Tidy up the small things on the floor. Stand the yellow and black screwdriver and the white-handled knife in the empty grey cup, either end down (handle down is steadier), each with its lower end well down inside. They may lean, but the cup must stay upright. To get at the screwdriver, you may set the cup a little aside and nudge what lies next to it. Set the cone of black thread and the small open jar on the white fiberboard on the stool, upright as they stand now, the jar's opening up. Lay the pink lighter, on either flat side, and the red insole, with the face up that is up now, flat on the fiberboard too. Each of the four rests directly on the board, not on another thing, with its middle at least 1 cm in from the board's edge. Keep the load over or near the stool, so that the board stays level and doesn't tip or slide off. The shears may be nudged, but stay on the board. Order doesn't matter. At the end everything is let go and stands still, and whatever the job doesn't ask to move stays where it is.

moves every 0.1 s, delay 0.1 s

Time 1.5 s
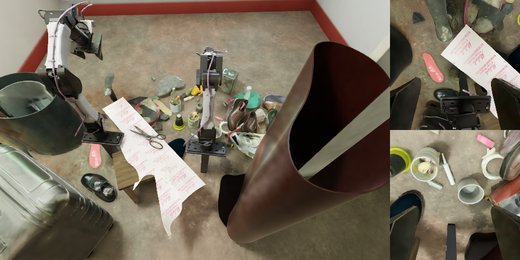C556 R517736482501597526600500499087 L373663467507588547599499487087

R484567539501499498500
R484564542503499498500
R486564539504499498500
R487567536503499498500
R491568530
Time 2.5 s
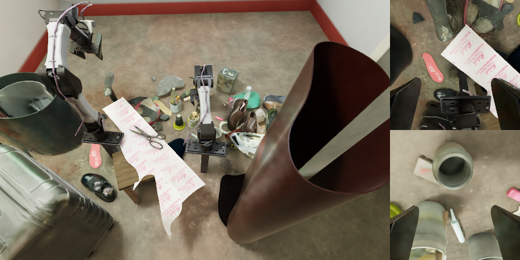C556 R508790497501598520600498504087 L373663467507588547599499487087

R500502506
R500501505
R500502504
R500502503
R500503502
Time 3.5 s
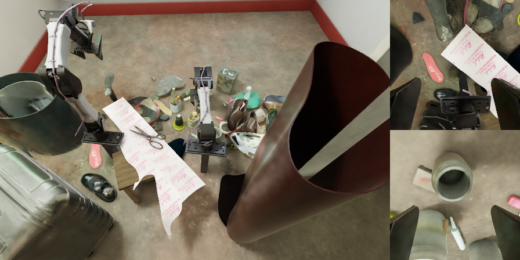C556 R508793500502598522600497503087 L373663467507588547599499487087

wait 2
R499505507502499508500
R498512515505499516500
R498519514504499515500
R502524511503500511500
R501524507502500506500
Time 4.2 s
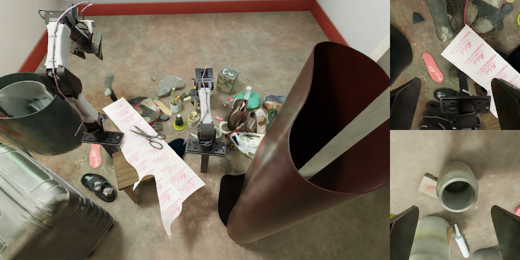C556 R508797502495597523600505502087 L373663467507588547599499487087

R497521508502499504500
R495519508501498504500
R494519507501498504500
R495513503500499504460
R496507498499499504460
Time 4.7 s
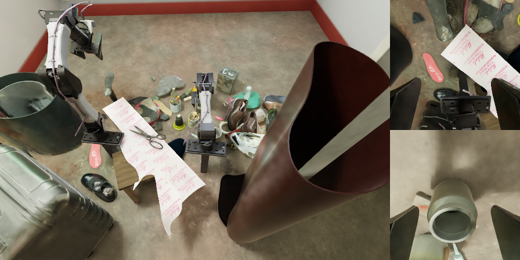C556 R509806504493597524600506501079 L373663467507588547599499487087

R497502498499499503460
R497501499499499503460
R497501499500499503460
R498501499500499503460
R498492497497498503490
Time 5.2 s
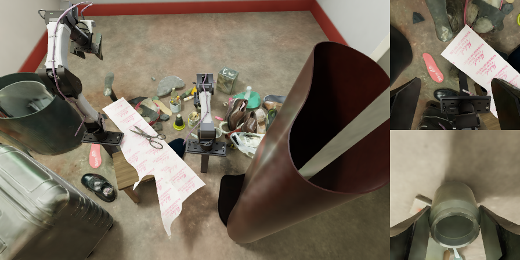C556 R508807504493597524600507501055 L373663467507588547599499487087

R498483495495498503490
R495463504498495502490
R495444514501492501490
R480432501501485500490
R467420489502480500490
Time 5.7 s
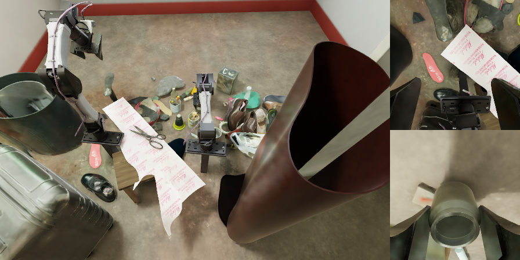C556 R507806501490598518600509503055 L373663467507588547599499487087

R457415481505477500490
R452420478507476501490
R456431473507477501490
R463438468507479501490
R467440463506480501490
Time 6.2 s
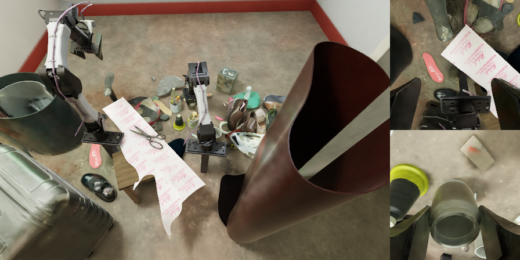C556 R493781490486598513596510527055 L373663467507588547599499487087

R468440460506480501490
R467440457506480501490
R466442451505480501490
R468445447504480500490
R470448444503481500490
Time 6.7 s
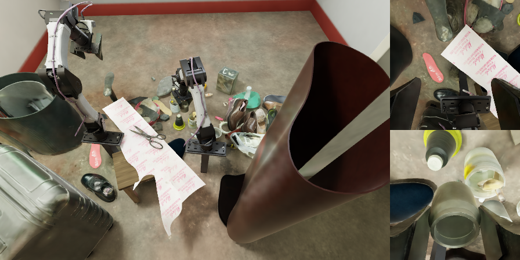C556 R480763471483598510586509550055 L373663467507588547599499487087

R473450441502481500490
R476452438501481499490
R477454436501481499490
R479456435501481498490
R481459432500481498490
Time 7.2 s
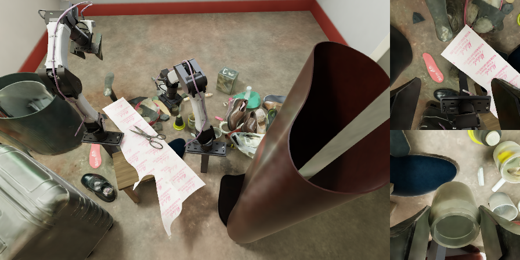C556 R464744447479597509568508573055 L373663467507588547599499487087

R483462430500482498490
R485466428500483499490
R486470427501484499490
R486474427501484499490
R486478429502484500490
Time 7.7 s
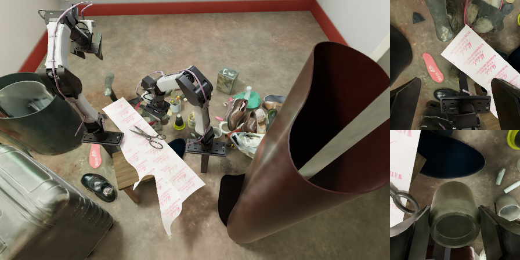C556 R450730420475597503542509590055 L373663467507588547599499487087

R486483430503484501490
R487486431503485502490
R486489432504485504490
R484490433505484505490
R480492434506484508490
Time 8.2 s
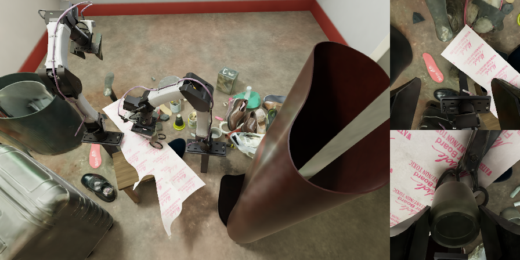C556 R440726392473596496516509598055 L373663467507588547599499487087

R476494436507484511490
R470497437506485515490
R464500437505486517490
R468509454504490515490
R472514470502495513490
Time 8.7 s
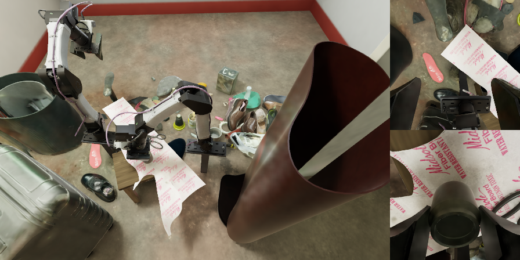C556 R437728361471595491485505599055 L373663467507588547599499487087

R480514490502500510490
R489515502502502507490
R495511505502502505490
R497507505502502504490
R495502504502502505490
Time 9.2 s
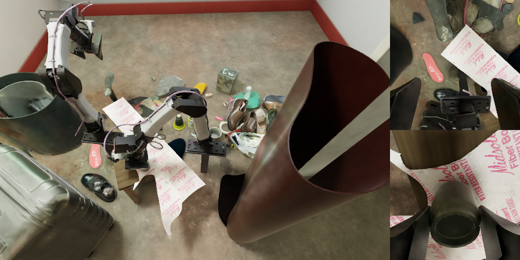C556 R433735353468594490478503597055 L373663467507588547599499487087

R494500504502502505490
R495500505502502505490
R496500505502502504490
R497499504502502504490
R496497502501501503490
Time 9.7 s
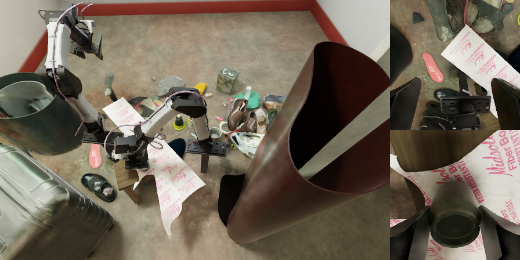C556 R433736354466594491479502598055 L373663467507588547599499487087

R496496501500501503490
R497496500
R499496499
R500496499
R500496500
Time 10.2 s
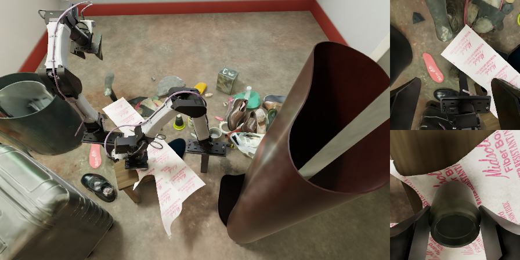C556 R432736354464593492480500598055 L373663467507588547599499487087

R500496500
R500497500
hold
hold
hold
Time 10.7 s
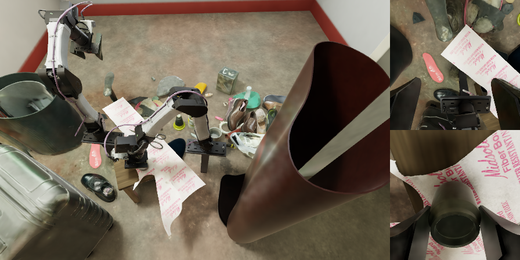C556 R432735354463593492480500598055 L373663467507588547599499487087

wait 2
R503505500501500498490
R504510501501500496490
R505512501501500496490
R505513502501500495490
R505513501501500495530
R504512501501500495530
R504512500501500495527
R504512500501500495500
R504512500501500496500
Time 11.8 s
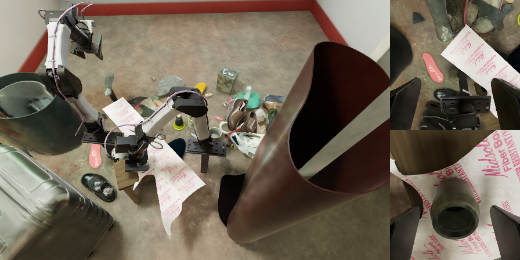C556 R432735355464593492480500598084 L373663467507588547599499487087

R503510501501500496500
R501504500
R509481502501499497500
R517458503501499495500
R525439507497497495500
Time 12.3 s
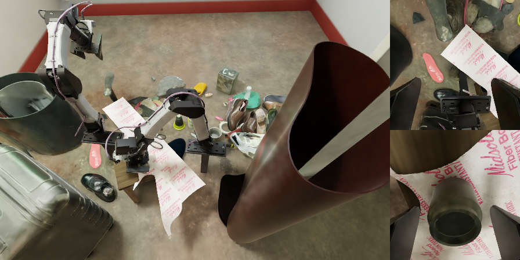C556 R433738355467594493480500598084 L373663467507588547599499487087

R530425510492495497500
R546450526490496495500
R561481542491497490500
R564511554494499488495
R562526556496499487495
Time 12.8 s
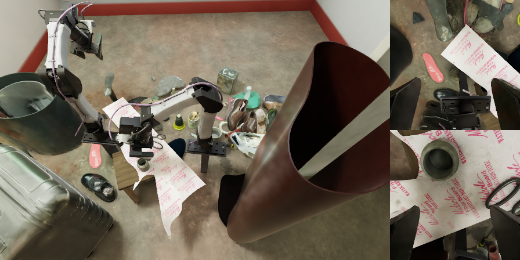C556 R441719363467593487481507598084 L373663467507588547599499487087

R550527555496499491494
R541524555497499495500
R537526556498499497495
R535530557499499498500
R536532558499499499495
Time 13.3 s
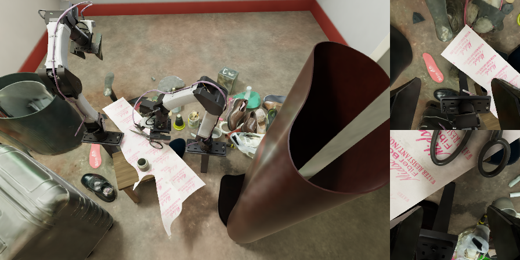C556 R461730389481597487496512599077 L373663467507588547599499487087

R537534558500499499500
R539532559501500499500
R540531559503499499500
R542531559503500499495
R544531560504500498495
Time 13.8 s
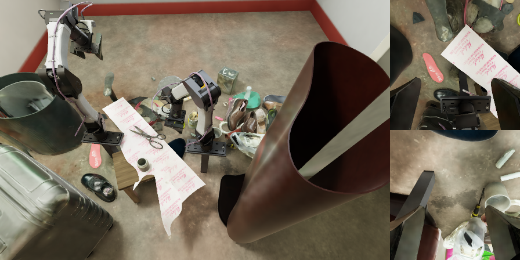C556 R480745416485598488512514598072 L373663467507588547599499487087

R545531559504500498494
R544529561505500499500
R544529562505501500495
R546529560505501500500
R547530558505501500500
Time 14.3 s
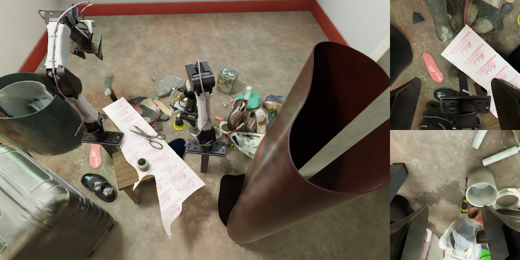C556 R500759436487598488524515596063 L373663467507588547599499487087

R547531556504501500500
R548532554504502500500
R548533553504502500500
R548534551505502500500
R548534550505502501500
